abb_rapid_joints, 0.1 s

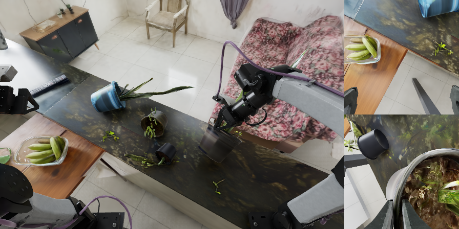R joints 18 97 80 -68 -33 -8, 279 -121 183, -9 54 -83, 44 -73 -53, 9. L joints 41 87 101 -82 17 37, 271 480 310, 45 0 -89, 1 -100 0, 90. Camera -42 41 692, 59 0 -80, -1 -100 0
T_ROB_R: MoveAbsJ [18.3,96.7,79.9,-67.6,-33.1,-7.7], vmax, fine, tool0;
T_ROB_R: g_MoveTo 9.1;
T_ROB_L: MoveAbsJ [40.8,87.2,100.8,-82.4,17.2,37.3], vmax, fine, tool0;
T_ROB_L: g_MoveTo 89.6;

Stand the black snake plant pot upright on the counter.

T_ROB_R: MoveAbsJ [26.9,90.6,80.7,-59.4,-19.2,0.8], vmax, fine, tool0;
T_ROB_R: g_MoveTo 0.0;
